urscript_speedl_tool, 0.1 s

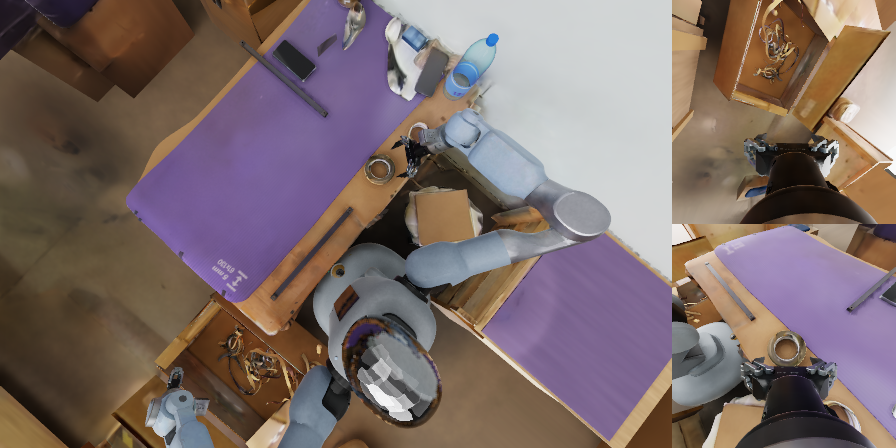R 214 1024 307, -49 87 -8, -16 0 99, 103. L -561 997 -474, -54 82 -19, -17 -33 -93, 103. Camera 1739, 0 100 8, 100 0 0

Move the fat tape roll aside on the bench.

speedl(in_tool([0.000, 0.000, 0.000, 0.00, 0.00, 0.00]), a=5) # right
rq_move(7) # right
speedl(in_tool([0.000, 0.000, 0.000, 0.00, 0.00, 0.00]), a=5) # left
rq_move(0) # left
